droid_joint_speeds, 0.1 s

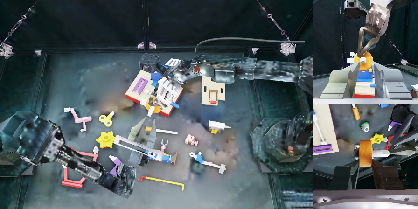R joints -19 0 16 21 41 -5, 93 -18 192, -6 59 -81, -90 32 30, 21. L joints -22 40 9 -83 -100 -136, 27 -7 173, 91 -36 20, -36 -93 -2, 23. Camera -313 -21 961, 45 -1 -89, -1 -100 1

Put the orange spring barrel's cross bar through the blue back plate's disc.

[0.00, 0.00, 0.00, 0.00, 0.00, 0.00, 1.00, 0.06, -0.01, 0.00, 0.05, 0.04, 0.00, 0.57]
